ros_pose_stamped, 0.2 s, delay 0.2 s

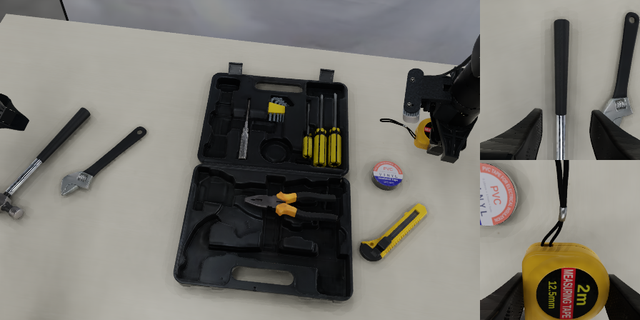R 495 -258 78, 15 1 -99, 98 -11 15, 57. L 380 443 120, 28 -29 -91, -36 -92 18, 37. Camera -7 -2 715, 52 9 -85, 17 -99 0
right_pose: {position: {x: 0.4950, y: -0.2579, z: 0.0777}, orientation: {x: 0.742, y: 0.666, z: 0.060, w: 0.047}}
right_gripper: {position: 0.0568}
left_pose: {position: {x: 0.3802, y: 0.4428, z: 0.1205}, orientation: {x: 0.964, y: -0.165, z: 0.169, w: 0.123}}
left_gripper: {position: 0.0366}

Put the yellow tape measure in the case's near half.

right_pose: {position: {x: 0.4632, y: -0.2319, z: 0.0850}, orientation: {x: 0.743, y: 0.666, z: 0.056, w: 0.043}}
right_gripper: {position: 0.0160}
left_pose: {position: {x: 0.3804, y: 0.4430, z: 0.1206}, orientation: {x: 0.964, y: -0.165, z: 0.168, w: 0.123}}
left_gripper: {position: 0.0377}
